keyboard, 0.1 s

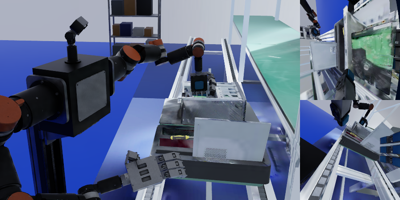R 4 712 1184, 0 62 79, -97 -20 16, 122, tips -101 -39 148, -152 -185 137, -123 -203 134, -93 -219 133. L 350 683 1901, 4 35 -94, -42 86 30, 55, tips -102 61 138, -109 130 141, -80 143 138, -50 154 133. Base. Head 26 43. Camera 935, 0 34 94, 100 0 0

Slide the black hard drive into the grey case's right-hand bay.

R> z3 L> x1
